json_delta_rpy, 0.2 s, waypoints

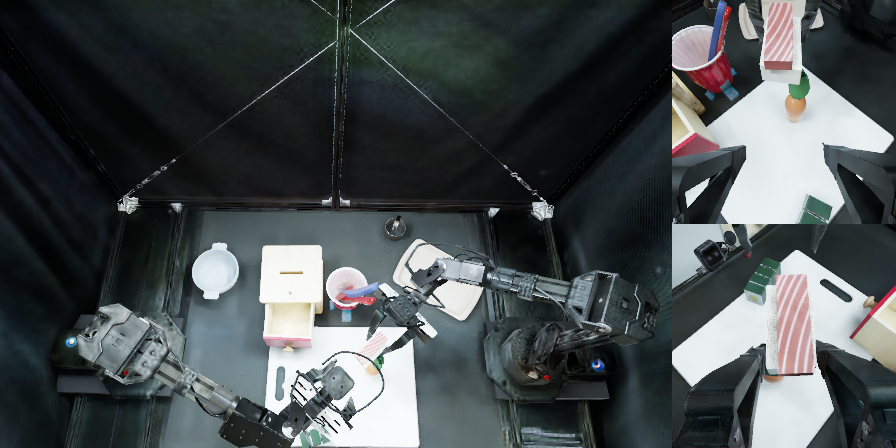R -1 -91 192, -59 60 -55, 71 70 0, 36. L -93 -4 185, 48 -45 -76, -69 -72 -1, 63. Camera -218 20 1235, 43 -2 -90, 1 -100 2

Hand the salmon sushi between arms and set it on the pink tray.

{"right": {"position": {"x": 43.2, "y": -53.4, "z": -10.0}, "rotation": {"roll": -0.3, "pitch": -0.1, "yaw": -0.6}, "grip": 0.36}, "left": {"position": {"x": -0.4, "y": -4.5, "z": -8.7}, "rotation": {"roll": 0.3, "pitch": -0.2, "yaw": 0.0}}}
